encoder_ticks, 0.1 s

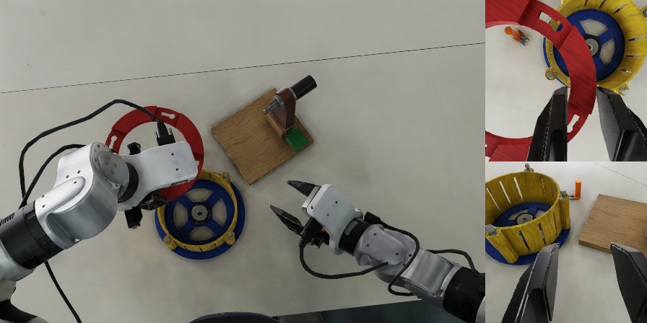R joints -35 -85 69 -31 61 -11 -1, 253 -76 77, 57 72 -39, 78 -62 0, 38. L joints -88 66 -61 -20 -49 74 -53, 263 94 122, 6 -32 -95, -97 -24 2, 21. Camera 87 -5 919, 26 -2 -97, -6 -100 0
1649,1086,2829,1696,2745,1921,2033,38,1051,2795,1352,1817,1493,2886,1443,21

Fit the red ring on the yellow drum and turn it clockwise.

1788,1157,2869,1642,2540,1849,1905,39,1093,2788,1406,1641,1416,2908,1519,0
